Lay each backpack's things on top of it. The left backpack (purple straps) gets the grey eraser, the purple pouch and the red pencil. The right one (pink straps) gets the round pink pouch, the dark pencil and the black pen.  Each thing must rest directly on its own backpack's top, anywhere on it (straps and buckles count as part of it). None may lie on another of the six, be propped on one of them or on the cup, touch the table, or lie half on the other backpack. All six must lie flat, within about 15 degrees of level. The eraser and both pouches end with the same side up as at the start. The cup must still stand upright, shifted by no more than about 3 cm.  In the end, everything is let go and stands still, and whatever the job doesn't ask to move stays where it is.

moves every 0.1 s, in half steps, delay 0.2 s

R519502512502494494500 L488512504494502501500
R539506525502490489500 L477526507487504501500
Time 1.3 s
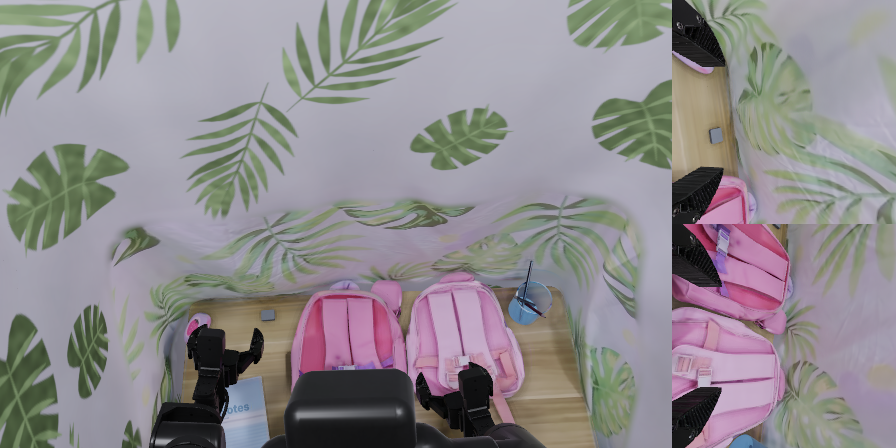C562 R561823334483562577598501521105e590747210 L443817356505556583600502493106e439771222

R558508535504486483488e566506537 L465534514483504504495
R562508540505484482488e573504542 L462536516483504504495e446508548
R564508541506484480490 L462534516483504504496e441504548
R562508540506486483486 L455538514482504505493
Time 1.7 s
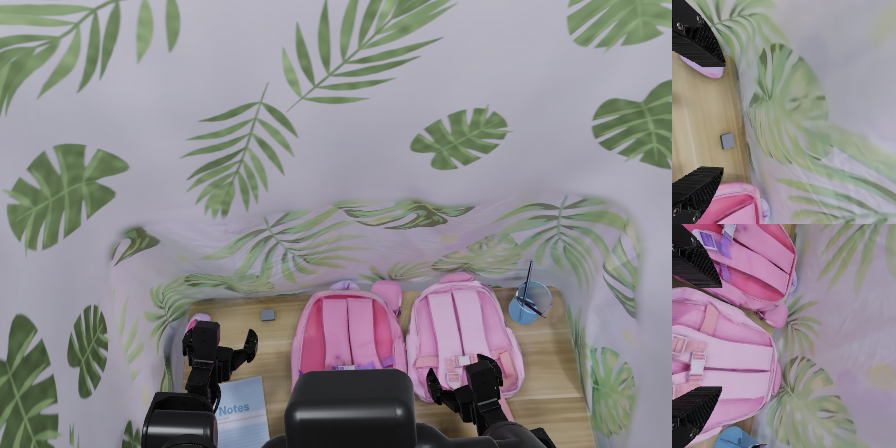C562 R570825340481562576595491530098e598748215 L439823358507564576599502489104e434773229

R564508541505484482490 L459540516482504503495
R566508542505484482493 L459542516481504504500
R547502530504490486500 L471524512488504504500
R547506527503490488491 L475526513487504501495
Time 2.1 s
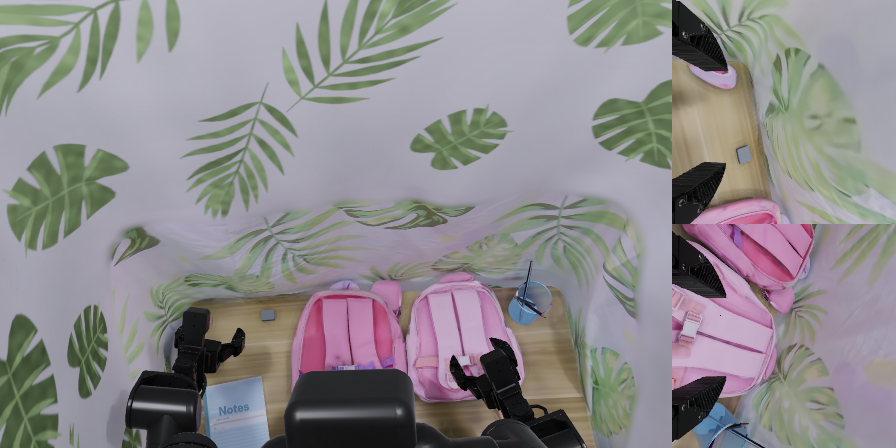C562 R582826348480562576589479541085e607749222 L430832360506575566599504486097e425774239

R554508534504486486491 L469540511482504503495
R568508543506484480493 L459542516481504504500
R546504529504490486500 L474526512487504501500
R546504529503490488491 L472526511487504501495
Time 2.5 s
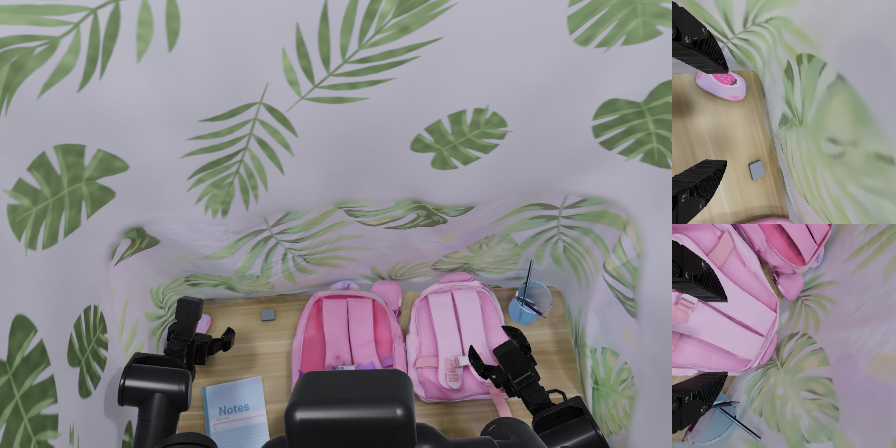C562 R593828354479562576582468548077e613749228 L424839362507582557598504482093e419774248

R552508533502486485491 L469538511482506503500
R568508543505484482493 L460542515479506503500
R546504529503490488500 L474526512486504503500
R542504524503492488492 L475522510489502502500
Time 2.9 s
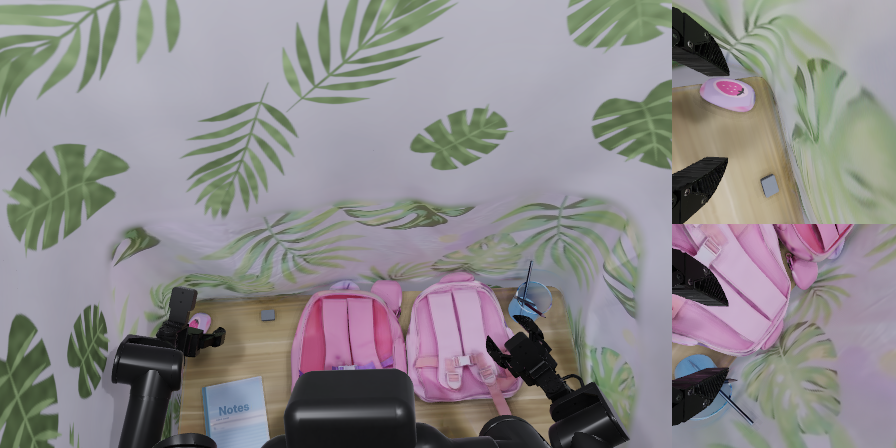C562 R604830361478562575573459555068e619748236 L416847365508589546597503478089e414771259

R539506525505490489492 L480526506487502501500
R541508526502490489494 L474524507489502502500
R530506519501492491500 L483518508492502502500
R525502516503494492500 L484514506493502503500
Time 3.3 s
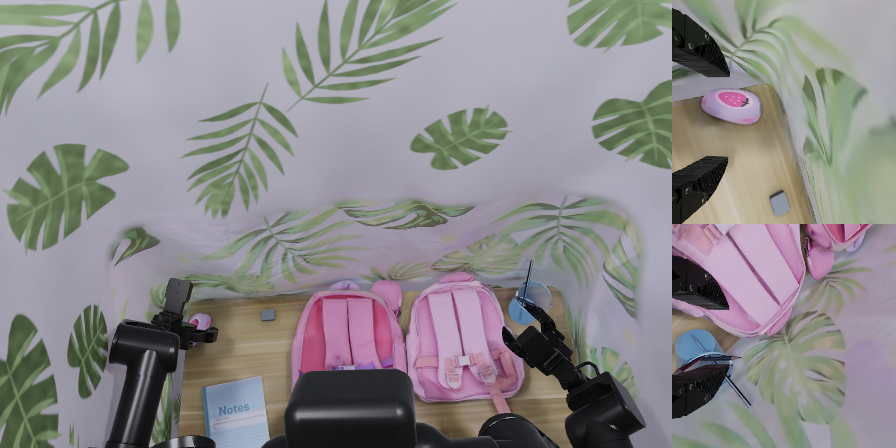C562 R611831365478562575565452558061e623748242 L412851366507592538597502476089e411769267

R514504509 L492508505
R512504508499496497500 L493506503497502501495
R510502506 L493508503496502500495
R514502509500496496500 L491508504
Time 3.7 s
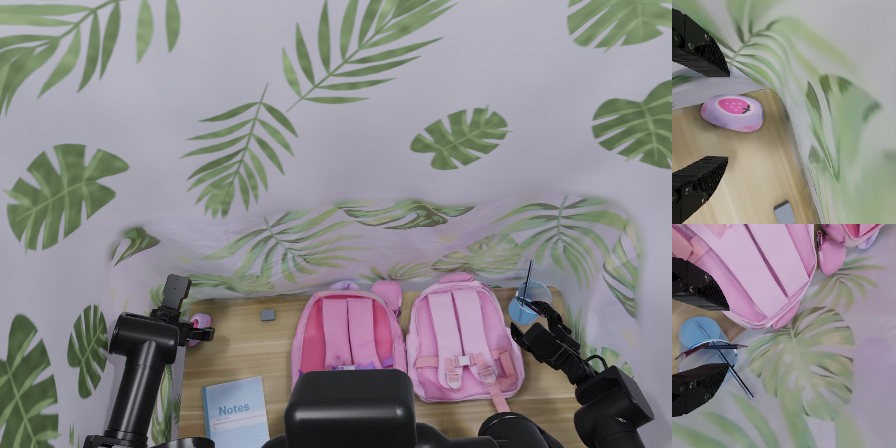C562 R614831367478562575563450560061e624748245 L411853367507593536597502475088e410768271

R512502508500496496500 L491506504496500502500
R514502509500496496500 L492508502
R512502508 L492508505496502500500
R506502506 L494506501
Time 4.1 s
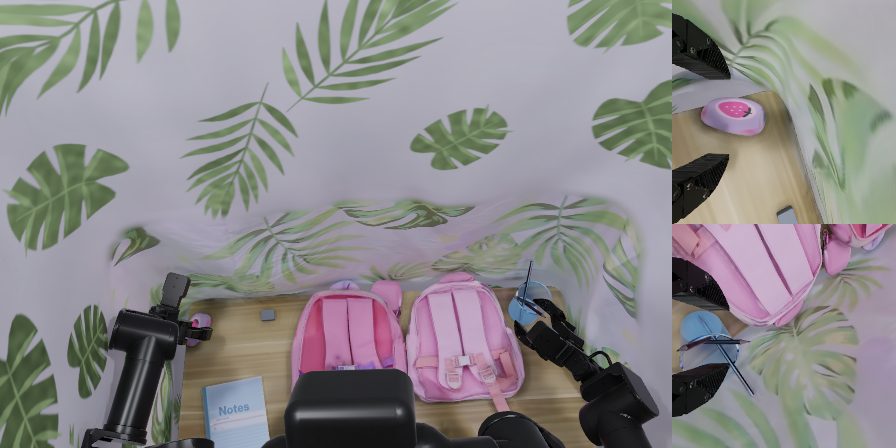C562 R617831369478562575560448561061e625748247 L409855367506594533597502475084e410767273

L496500502
hold
hold
hold
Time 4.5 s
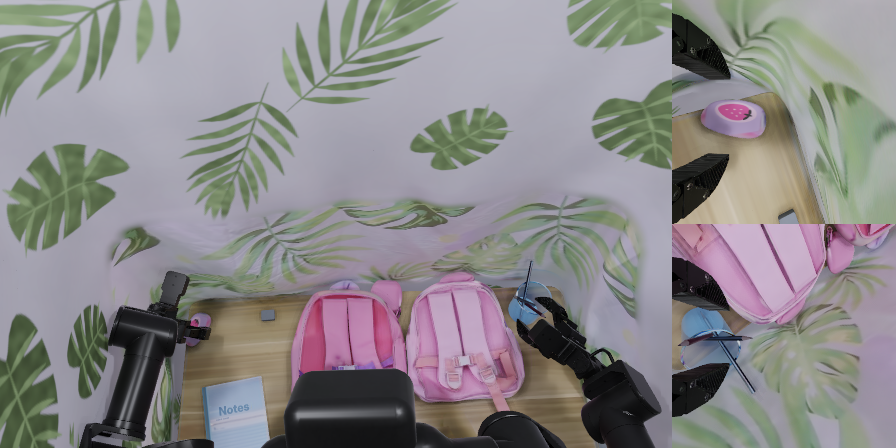C562 R618832370478562575559448561061e625748248 L408855367507594532597501474084e410767275

R497510512501498498486 L502512504
R492518523501500498486 L505524508
R489524536500500500476 L506532509500498500494
R488524537500500500483 L505530508500498500494
R491518530500500500489 L504524505500498500495
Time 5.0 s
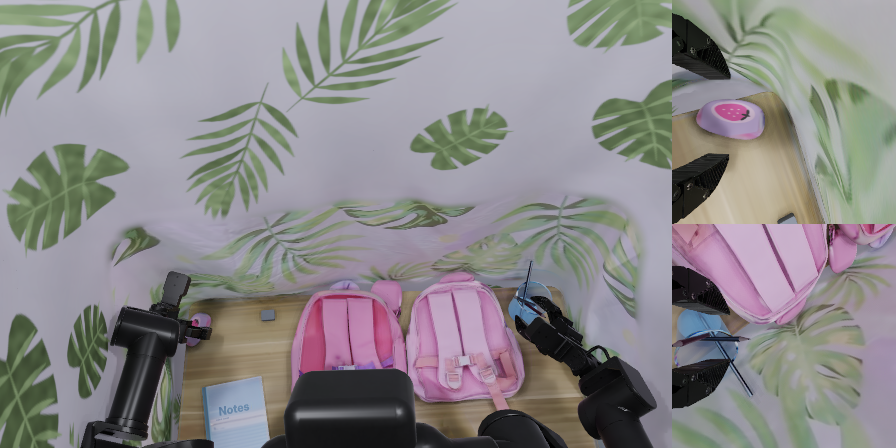C562 R616835374478563575559447562045e625750252 L409859369507594532597502474083e411767276

R492514523502500501495 L503520507
R495516518 L503520507
R495514516 L501516506
R494510513 L502512504
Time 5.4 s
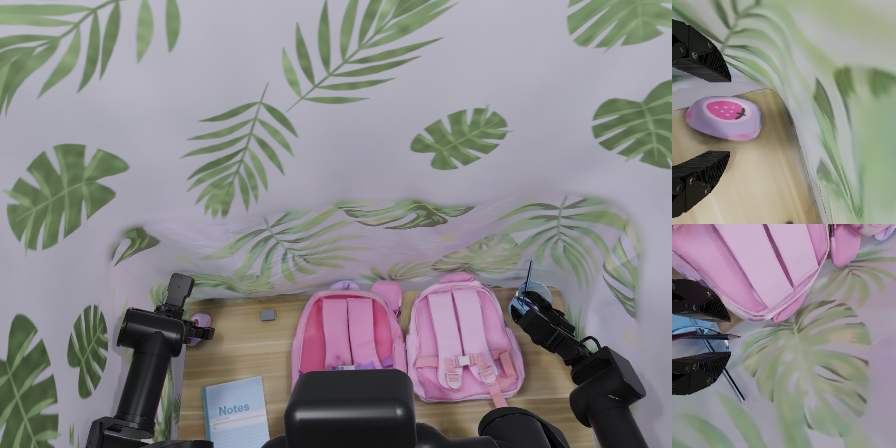C562 R615838379477562575558447562034e623754257 L409864370507594532597502475079e413768278

R494508510 L501510506
R494510510 L502512504
R495510511 L502512504
R495510511 L504512505
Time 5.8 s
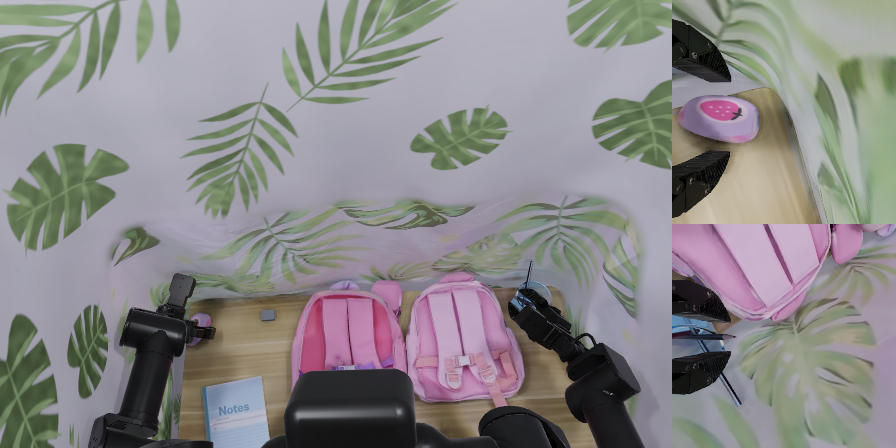C562 R614840381478562575558447561033e622756260 L409866371506594532597502475079e414769280

R496506507 L502506504
R497502501499502502467 L502502501500500500461
R498500499499502502467 L500500500500500500461
R498500499500500500478 L502500501500500500469
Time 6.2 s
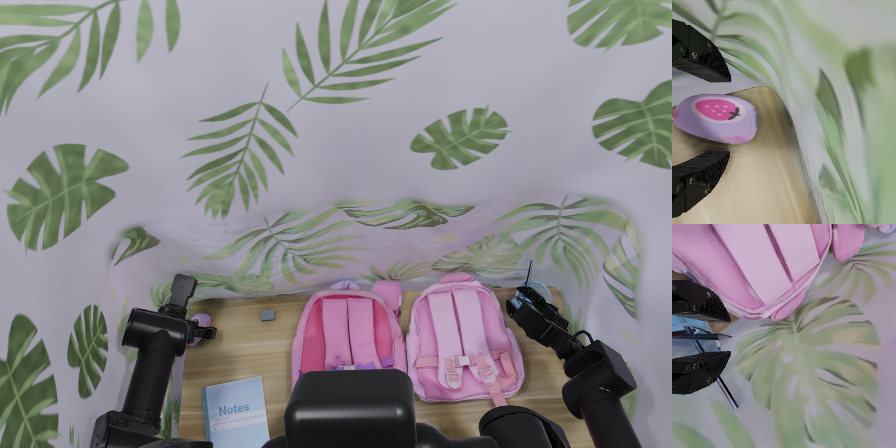C562 R614841382478562575559447561023e621757261 L410868371506594532597502475071e415769281

R500500500500500500495 L502500501500500500487
L502500501500500500491
L500500500500500500491
L500500500500500500491
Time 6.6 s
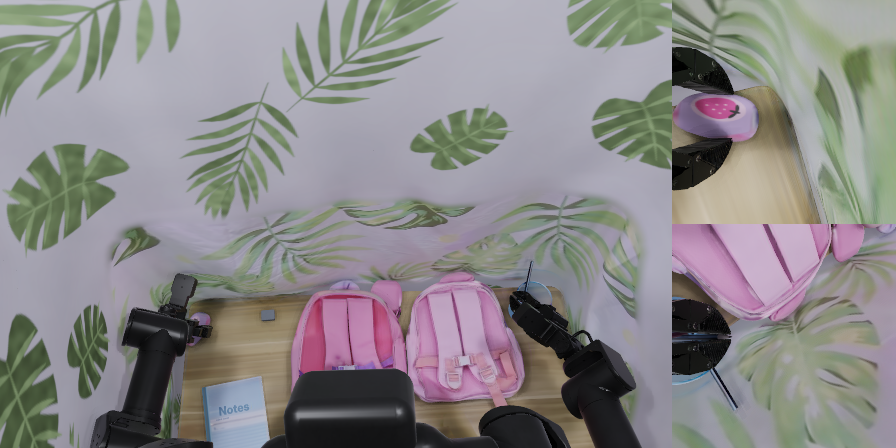C562 R614841383478562575559447561005e621756260 L410868371506594532597502475050e415769280

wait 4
R490480496 L499484497
R480460494 L499468494
R471442493 L513462491500506500490
R468436491 L529466485500510500490
R465436492 L540468482500512500490
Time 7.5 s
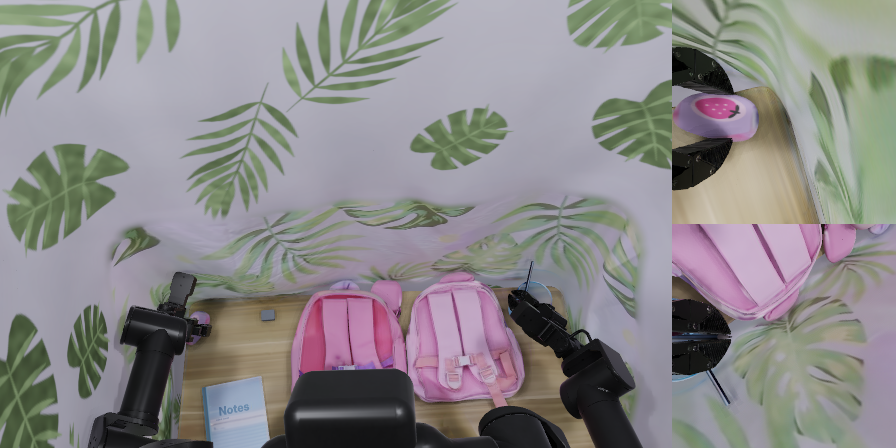C562 R610833381478562575559448561005e623754257 L411862370507594532596502473050e413768278

R465436492 L543474480500514500490
R465434492 L551478480500516500490
R465432492 L556480476498516499490
R475456494 L538486484499510497490
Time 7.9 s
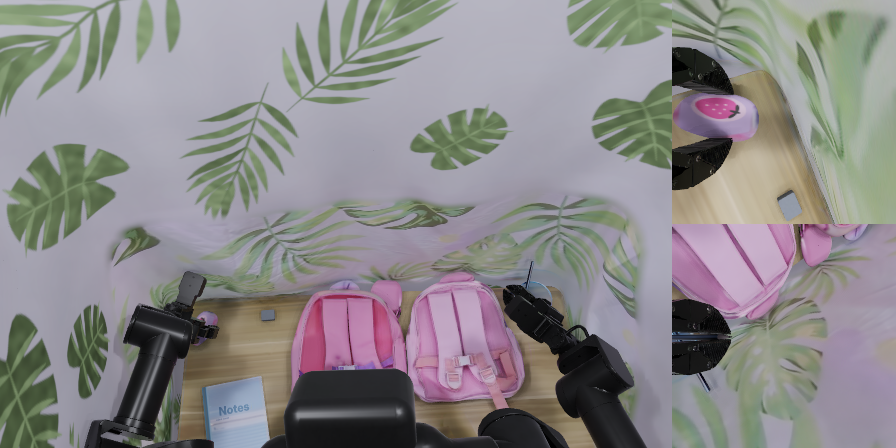C562 R604822380478563575559448561005e625750252 L419857367509594531594503465049e411768275

R471476489492494490496 L541484484500512500490
R463486479483492482496 L553478477500516500490
R456478484487490483496 L556478479500518500490
R461500483486490484496 L555480480500518500490
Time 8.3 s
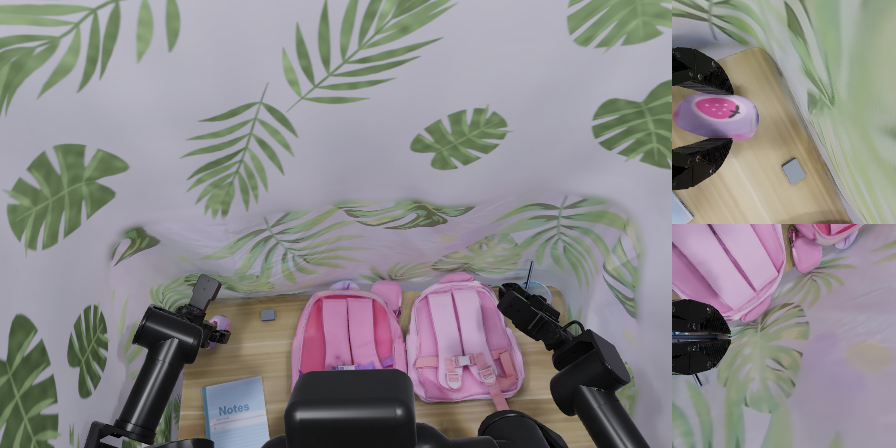C562 R598816377481568570555448566005e628746252 L429853364513594530590502456049e411768273

R467516481481490481496 L564478481500520500490
R471514486485492483496 L557480484500518500490
R470514491486490481496 L559482493500518500490
R471520486482490479496 L565484499500520500490
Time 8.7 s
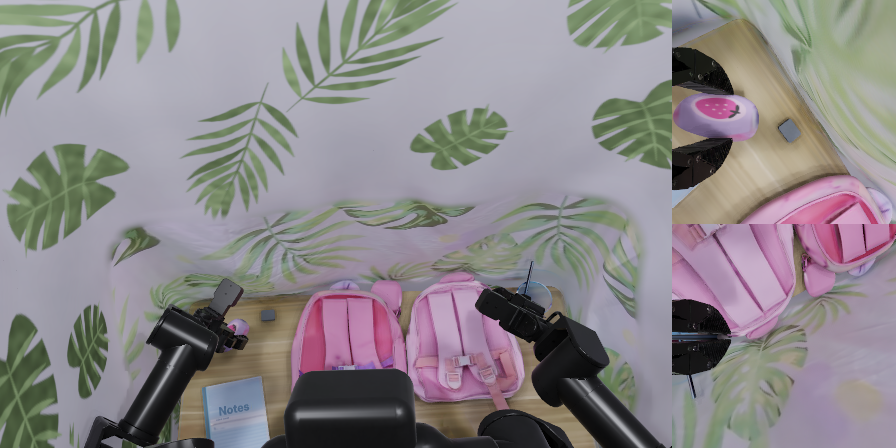C562 R592818372487580559543451576005e631742262 L442848360517595528583502444049e410768273

R471514489486490481496 L563486502501520498490
R471514489486490484496 L564490507500520500490
R472518485483490482496 L568492512500522500490
R473514490486490481496 L562494514500520500490
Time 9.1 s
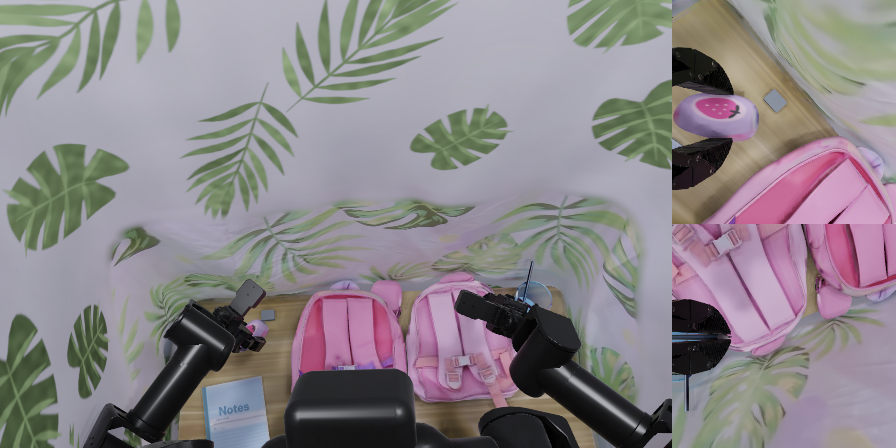C562 R588822369494587549534455583005e632742272 L453846360520595525575502434049e411767277

R470514491486490481496 L557498515500518500490
R471520486484490480496 L566500518500520500490
R471518489485492483496 L560500517500520500490
R474518488485492483496 L559498519500520500490e516488546
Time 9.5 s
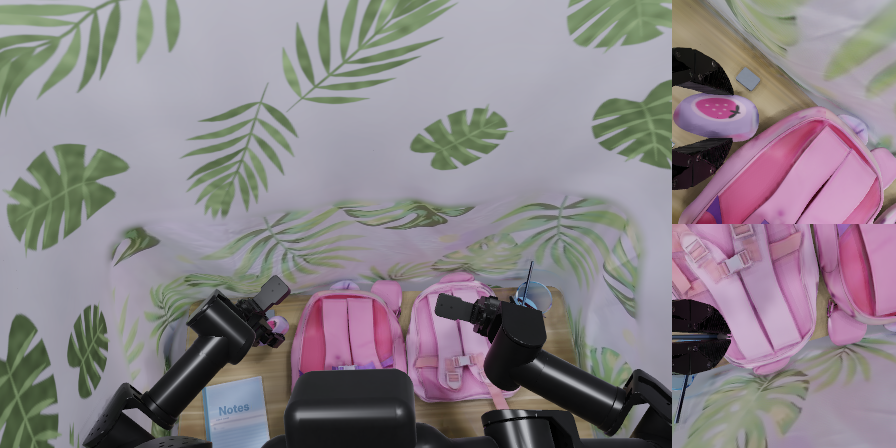C562 R583827365505593537521463591005e628745286 L468846364524595521564501423049e415766286

R476520489484490480496 L563500521502520501490
R477520488485492483496 L559498519503520499490
R478518491484492480496 L559500516500520500490
R479520489483490478496 L561500520499520502490
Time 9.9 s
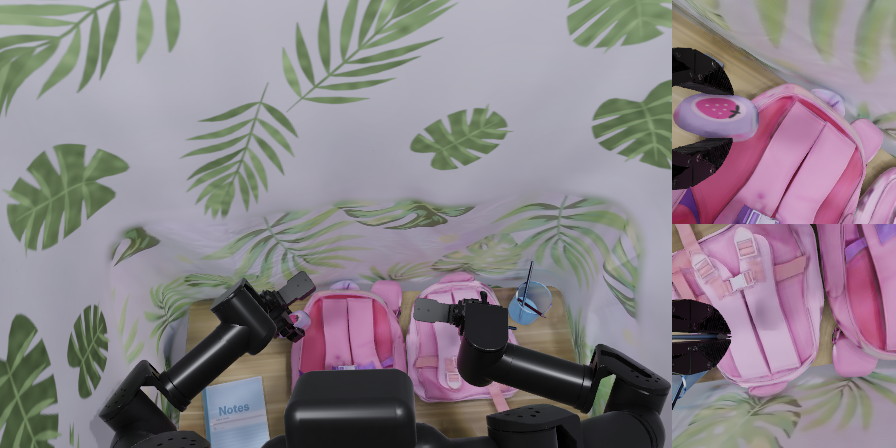C562 R578831362514595527513471595005e622747298 L479846367527594519553502415049e420765294

R479518492486490481496e456510550 L560498517500518500490
R482522491486492481496e453514544 L558498518500518500490
R479532484482492479496 L561500520500522500490
R480526490486490481496 L558498518502520501490
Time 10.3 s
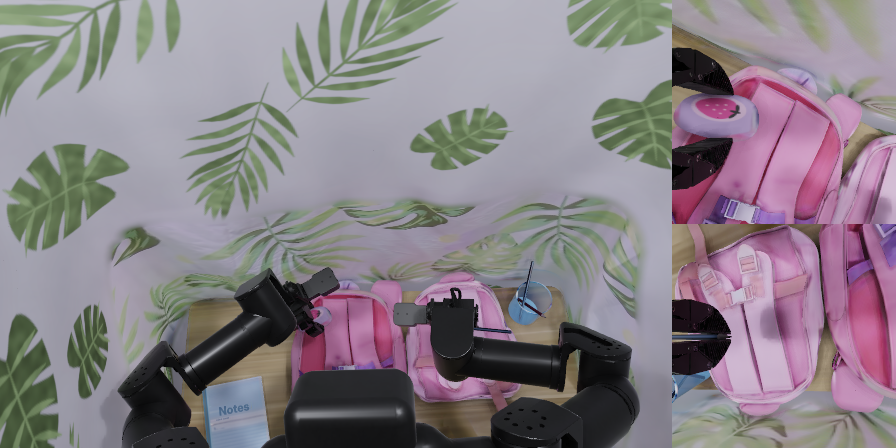C562 R573836358528595514504485599005e611749311 L493846371530595514539501408049e427762303

R483536494487490480496 L549506517502516501490
R483550489485492479496 L550510515500516500490
R486538491488494485496e450526511 L536508511500512500490
R495532497494496491496e470526495 L517514506500506500490
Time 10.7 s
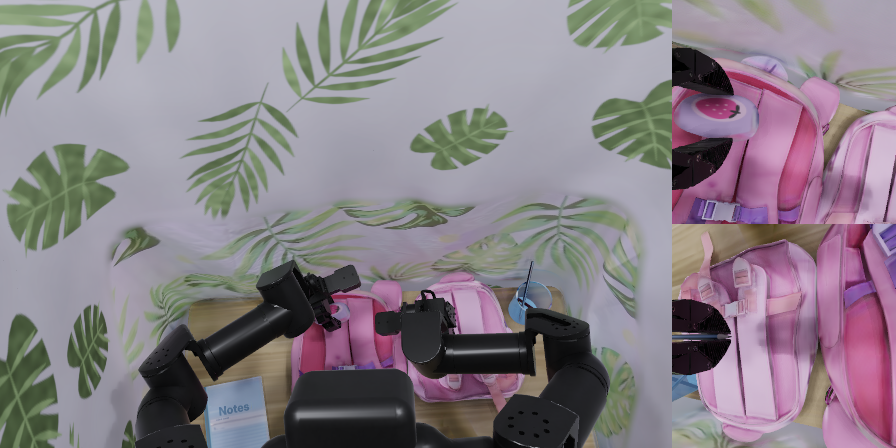C562 R569843355538592506497495600005e602752317 L503847373531594511529502404049e433761308

R500536496494500494496 L508520503499504502490
R497534493496498495496 L509520501
R498524499498498496496 L511514502
R499522497 L503514502
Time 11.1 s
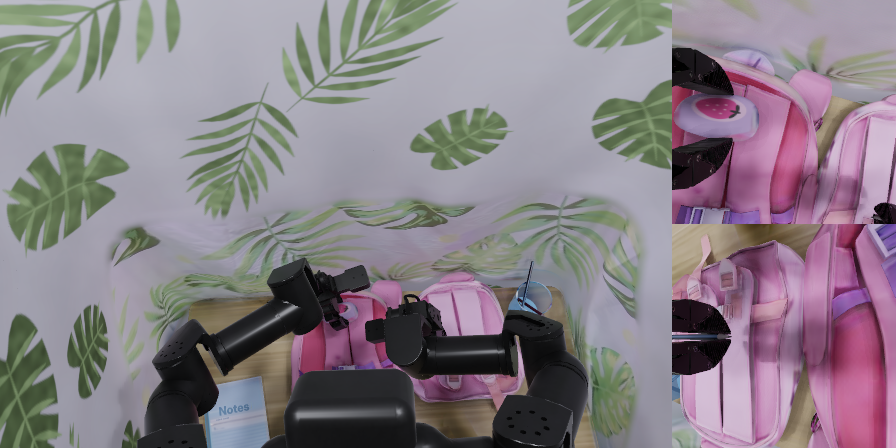C562 R568850354543590503495499600005e595756317 L506850374531595510525502403049e438760310

R501518503 L500514500
R502516501 L501514498
R500514500 L502514497500502500490
R500514500 L502514497e500496504
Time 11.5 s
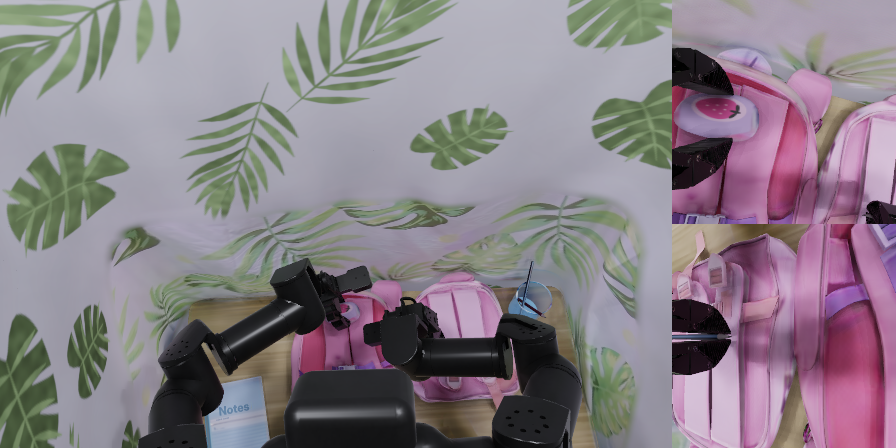C562 R568854354543590502494500600005e592759316 L507852375531595510525502403049e440760311

R500514500e494516484 L500512496
R502508501e497514486 L497504501
R502506497
hold
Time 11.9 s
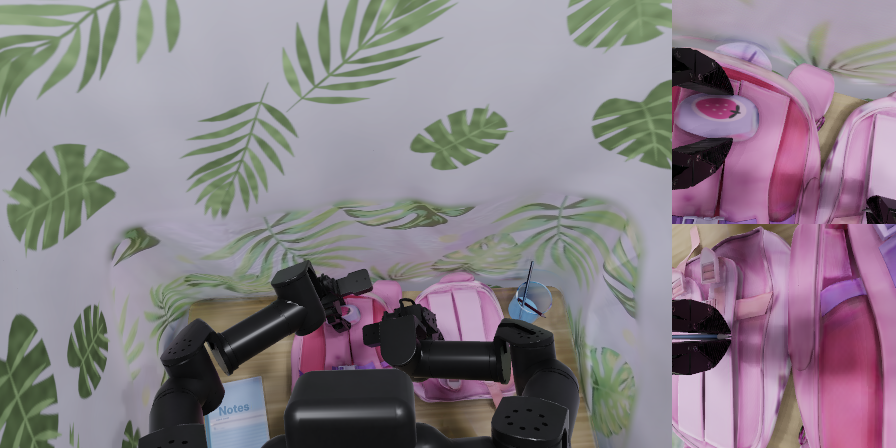C562 R567856354543590502494500600005e592760315 L507854375531595510524502403049e440760311

hold
hold
R502500501501500498515 L500500500500500500519
R502500501501500498515 L500500500500500500519
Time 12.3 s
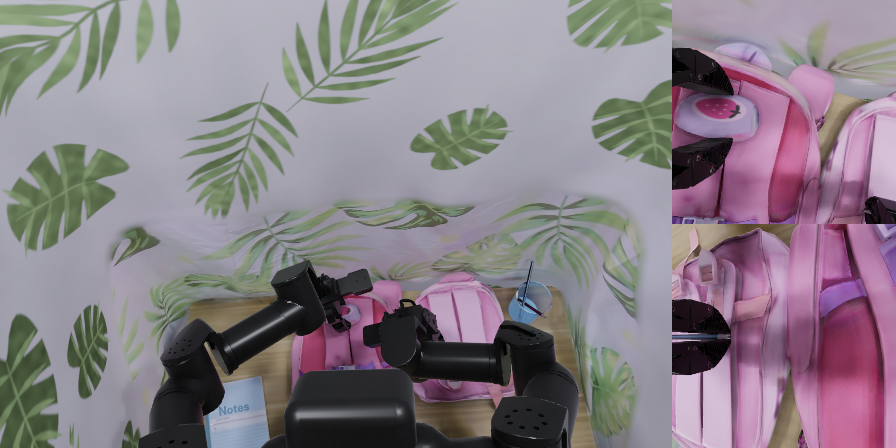C562 R568856354543590502494500600005e592761314 L507854375531595510524502403049e440760311

R501500498500500500512 L500500500500500500515
R502500501500500500505 L500500500500500500506
R502500501
hold
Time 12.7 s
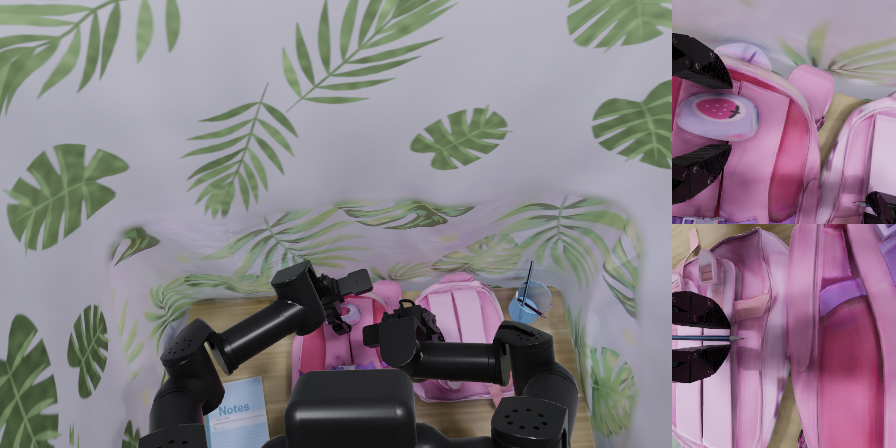C562 R568856354544590502494500600018e592761314 L507854375531595510524502403066e440760311

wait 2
R497478501 L498486499
R493456500 L496470500
R501436510506508506500 L491452499501496498500
R511426516511514512500 L486438500502492497500
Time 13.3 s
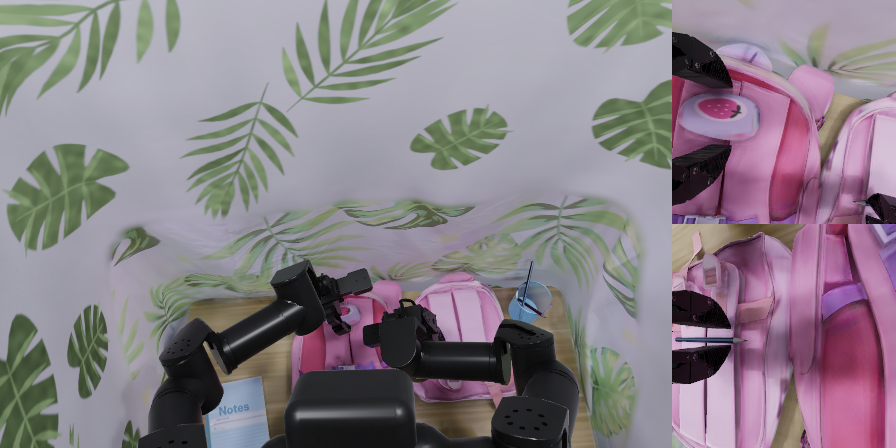C562 R567850354543590502496500600019e595758315 L506850374531595510525502403066e437760311

R525444523518522516505 L476450501505482496500
R532466525520526520505 L469468500506474494500
R539484517518528521507 L468490491504472493500
R538490515518528521505 L468498491504472493500
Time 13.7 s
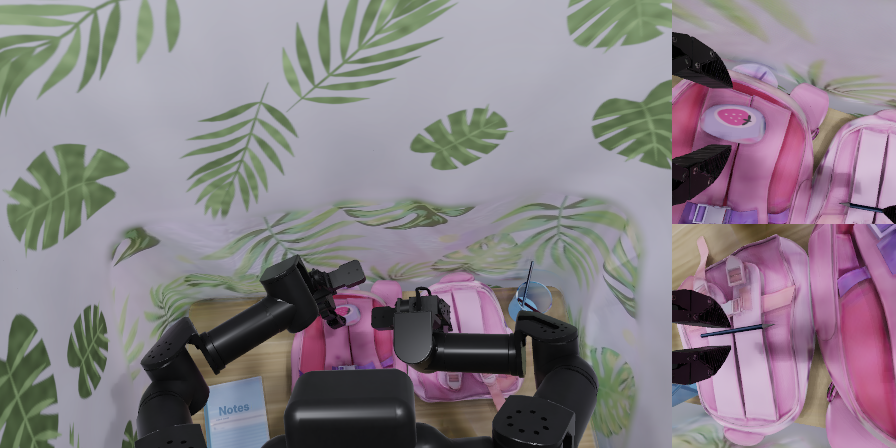C562 R573840359533594508513487598023e603755312 L500842375531593518539505408066e431761307

R537490516518528521505 L468504491504472493500
R540490516518528521500 L468506491504472493500
R539490517518528521505e520532420 L468508491504472493500
R540490516518530521500e509534418 L467508493504472493500
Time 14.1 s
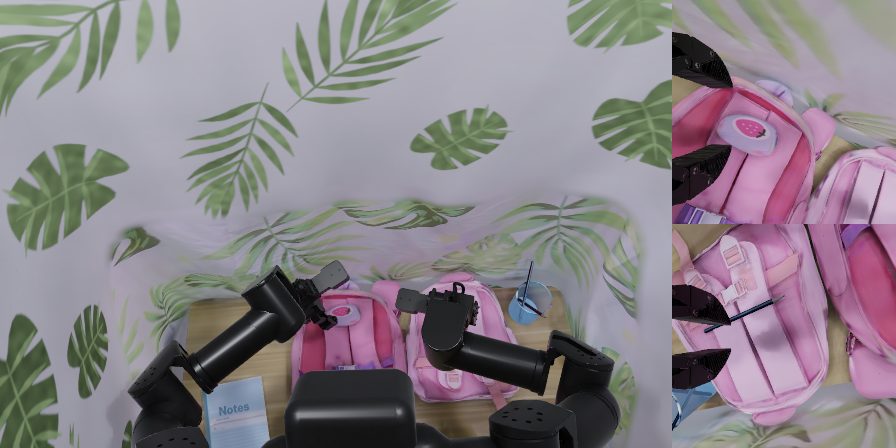C562 R580838363523596515531478592028e610758301 L494842375530591528555507417066e429766299

R540494511517530522506 L467508493504472493500
R540492516517528522500 L468508491506472494500
R540490519518528521505 L470508491504470493500
R540490519518530521500 L468508491504470493500
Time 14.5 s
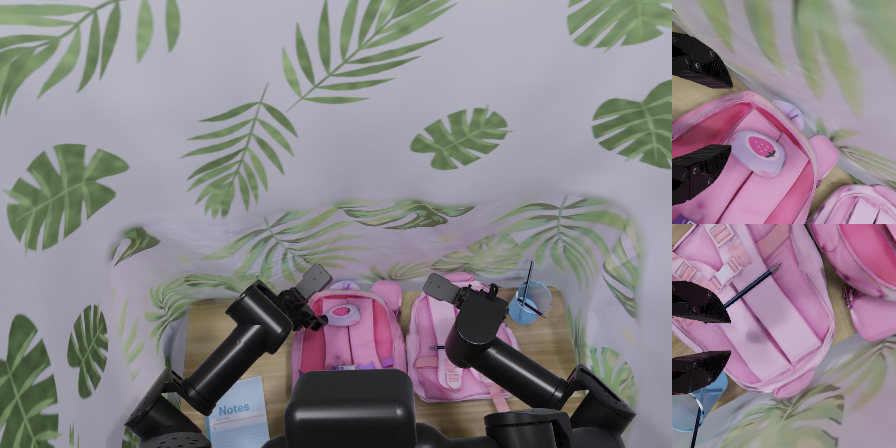C562 R588836367512596524552473581033e611763287 L486843375527588538571509430066e429772288

R540490519518530521505e467536436 L467508493504472493500
R542488520520530520500e459536441 L467508493504472493500
R543492515518530521506 L467508496506472494500
R544490516518528521500 L467510493506470494500e512514455
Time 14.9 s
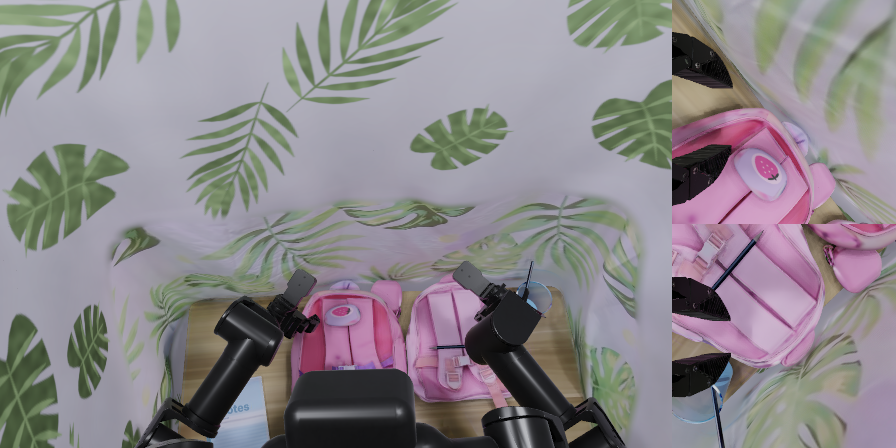C562 R596834372505593536571472564038e607769275 L479844375521586547584508447066e432777278

R544488521520528520505 L467512493504470493500e511510457
R545490519519530519500 L464512496506472494500
R545490519518530521505 L467512496506472494500
R544490521518528521500 L466516490504472493500
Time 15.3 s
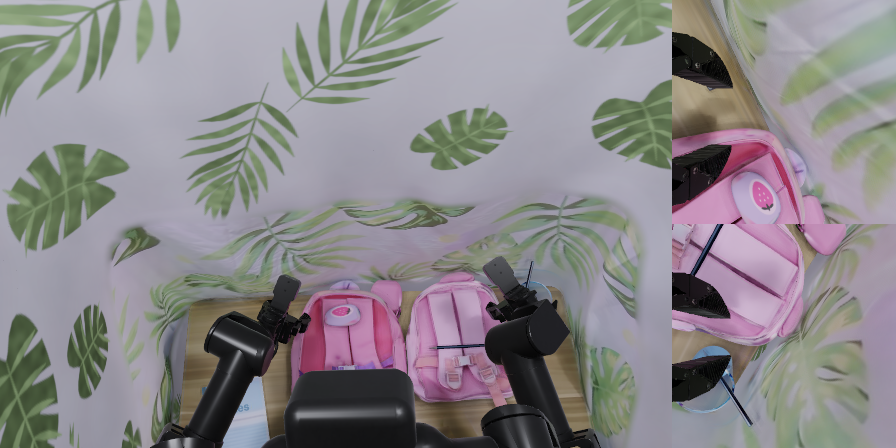C562 R604831377500588548586475545044e599774268 L472846375513583555594507466066e436780269

R547490520519530519506 L464518494506470494500
R544488521519530519500 L462520493506470494500
R541488521518528521505 L466526490504474493500e503502473
R539488520517524518500 L468526491503476495500e493498481
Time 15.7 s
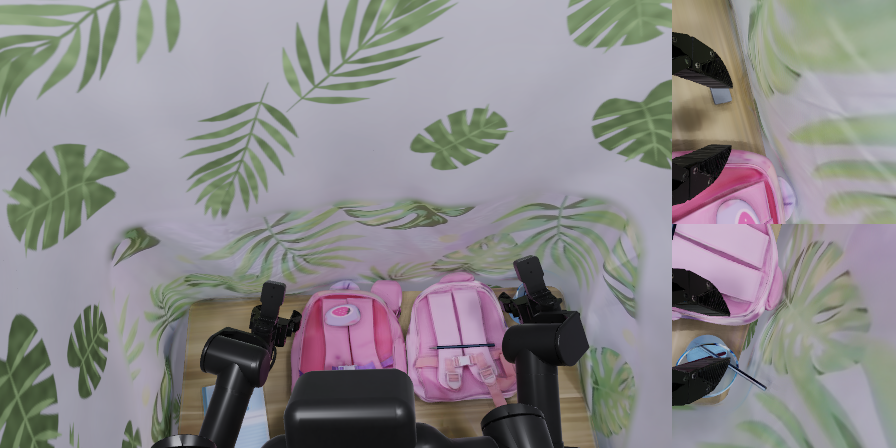C562 R612829381499580560596484523049e591778267 L465849375505579561599504487066e441781262

R529490514513518513500e496502500 L472522492501484498500
R521494511511514509500e507498497 L485518493501488498500
R525494506507512507500 L486516496501488498500
R518498505506510506500 L487516494501490498500e482498498
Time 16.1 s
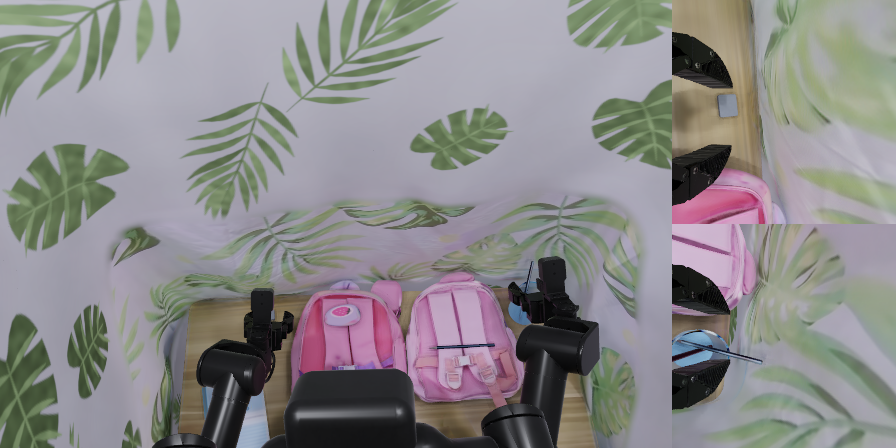C562 R619827385500573568599493508052e586779268 L460853374498577563600502501066e441781258

R514496509506510506500 L487514494501492498500e473496502
R509496508506508506500e508498498 L489512495
R512494508506508506500e515496495 L496508500500496500500
R518498502504506505500 L493510500501492498500
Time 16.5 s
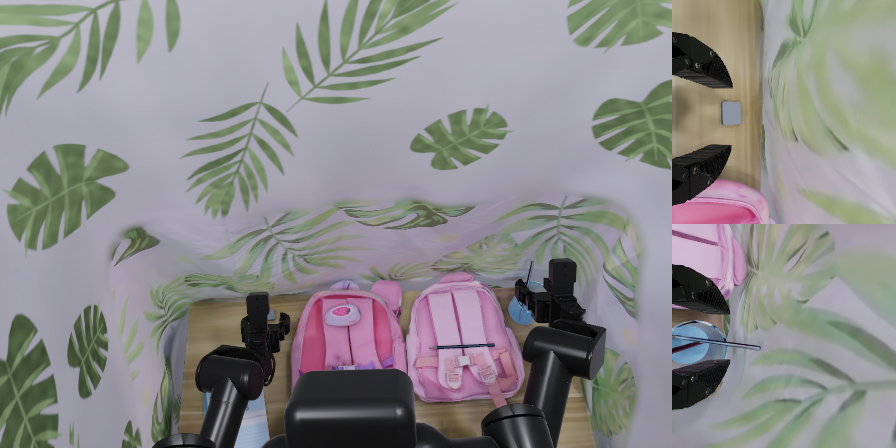C562 R621826387501570571600498501052e585779268 L458855374496577564600501506066e439781257

R513500501504506505500 L493510500501492498500e483498504
R508498503 L493508496e479496503
L495504497
hold
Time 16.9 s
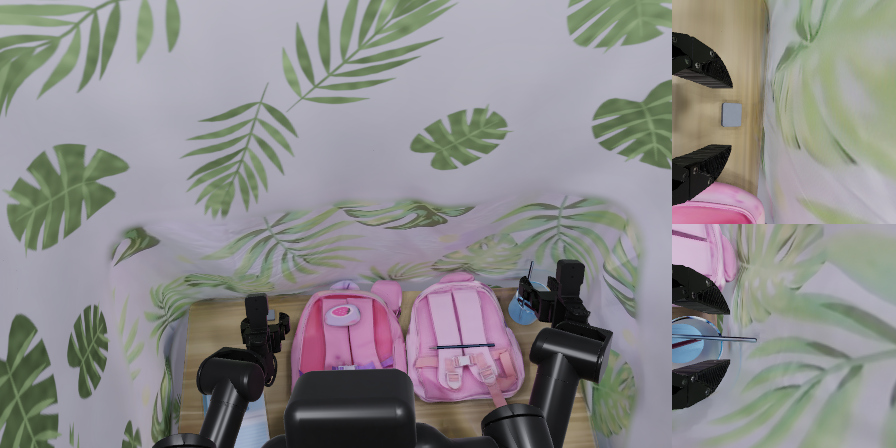C562 R623826387502569572600500498052e586779268 L456857373493577564599500510066e439781258

hold
hold
R501516517500506500489 L500514512498502499495
R501530532500510500489 L499528523496502500495
R495522527500504500492 L497520519
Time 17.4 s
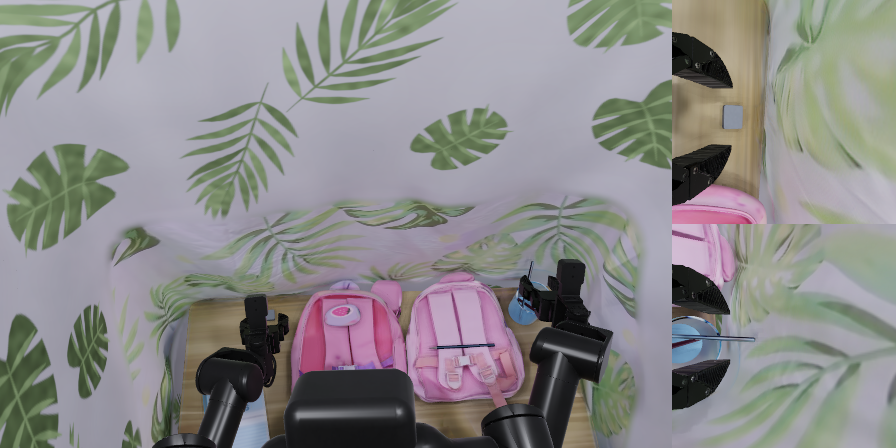C562 R624828389504569572600500494047e586779270 L456859375494577563600500509064e438781260

R495518523500502500488e517494511 L501514517
R501520524500502500490e524494511 L500518514498500499500e485494528
R502520520498500499493 L499520513e481494530
R501516517 L494514513
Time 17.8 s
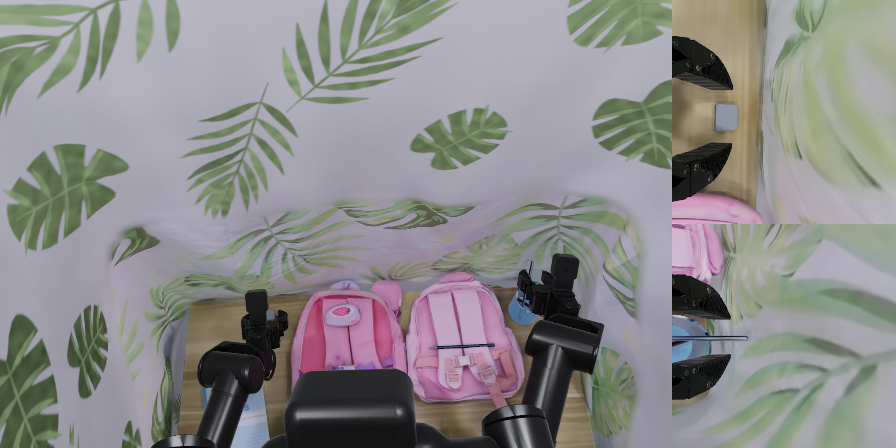C562 R624833394506569572600500492035e586779273 L457862378495578562600499510062e438781265

R499512516 L499512509
R501510513 L499510509
R500508512500502500500e522494502 L501510510
R501508513e525492502 L501510510e489494521
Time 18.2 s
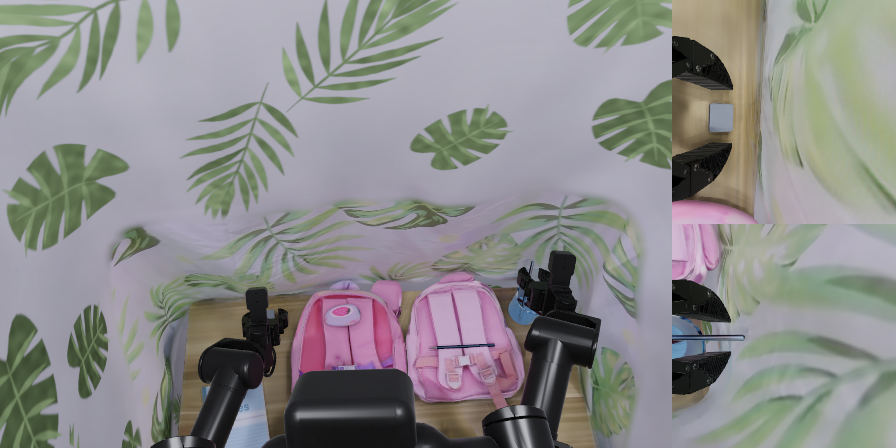C562 R624835396506569572600501492034e587778276 L456865380494578562600500509062e436780268

R503512507 L500510507e486494522
R498512506 L494508506
R498502506501498498467 L499504502497500501463
R501498503501498498467 L502500501497500501463
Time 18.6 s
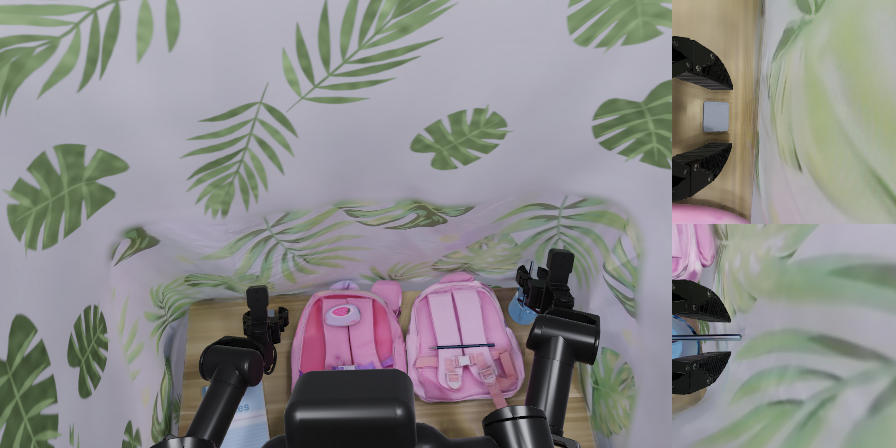C562 R624837398506569572600501490034e590778276 L456867381494578562600500509062e435779271

R500500500498500499478 L501500503500500500472
L500500500500500500489
L500502500500500500490
L500500500500500500490
